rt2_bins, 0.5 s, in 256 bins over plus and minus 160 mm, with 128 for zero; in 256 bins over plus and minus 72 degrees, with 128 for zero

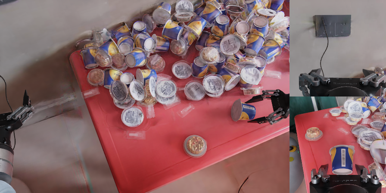R 354 -456 31, 26 75 -61, 93 -36 -4, 69. L 549 224 243, 96 -11 -24, -12 -99 -3, 104. Camera 102 -2 887, 44 -15 -89, -33 -94 0

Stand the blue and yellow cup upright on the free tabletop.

0 129 132 126 79 152 128 84 128 128 128 128 128 128 0
